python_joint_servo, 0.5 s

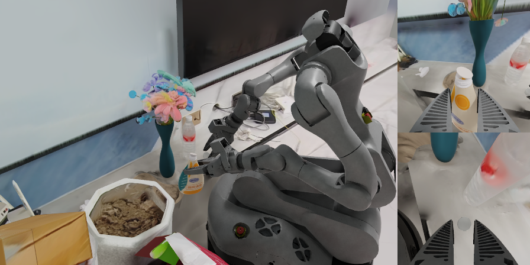R joints -32 -62 -57 -124 60 -52 -31, 441 -181 27, 49 11 -86, 63 -73 27, 46. L joints 98 9 18 -142 9 33 8, 402 102 168, 86 -13 -49, -20 -98 -8, 60. Camera -94 1233 1180, 31 -76 -56, -92 -38 0
right.servo_j([-0.555, -1.090, -0.989, -2.167, 1.045, -0.912, -0.538])
right.gripper.move(0.046)
left.servo_j([1.706, 0.163, 0.320, -2.474, 0.149, 0.582, 0.134])
left.gripper.move(0.060)

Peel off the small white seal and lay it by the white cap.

right.servo_j([-0.556, -1.090, -0.989, -2.167, 1.042, -0.903, -0.538])
right.gripper.move(0.048)
left.servo_j([1.708, 0.166, 0.317, -2.475, 0.142, 0.581, 0.126])
left.gripper.move(0.020)
